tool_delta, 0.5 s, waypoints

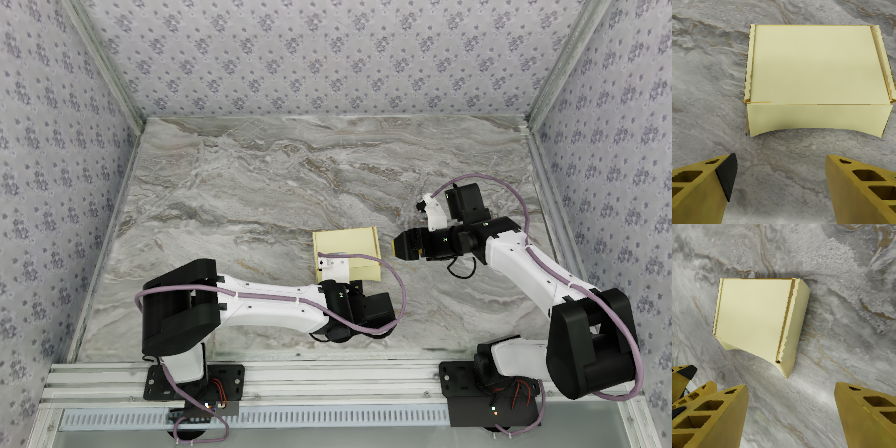R 157 838 443, -60 76 26, 79 53 30, 59. L -4 867 363, -5 72 70, 99 -2 10, 59. Camera 942, 0 86 52, 100 0 0

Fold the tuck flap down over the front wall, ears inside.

R506494486500503497501 L496476483504502502501
